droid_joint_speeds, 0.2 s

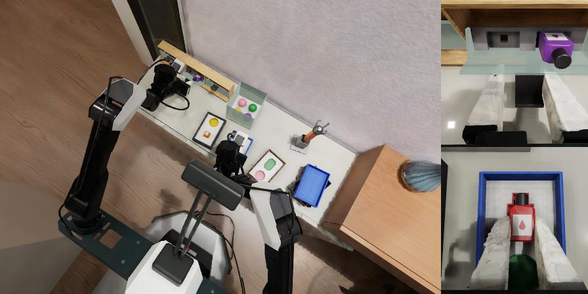R joints 53 128 -85 -27 -50 11, 428 20 35, 72 3 -69, 3 -100 -1, 24. L joints 3 115 -76 -36 -7 1, 576 342 36, 80 -6 -60, -6 -100 1, 35. Camera 203 -33 888, 22 13 -97, 50 -87 0

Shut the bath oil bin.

[-0.03, 0.05, 0.00, -0.06, 0.03, -0.01, 0.88, -0.01, 0.11, -0.38, 0.27, 0.01, 0.00, 0.64]
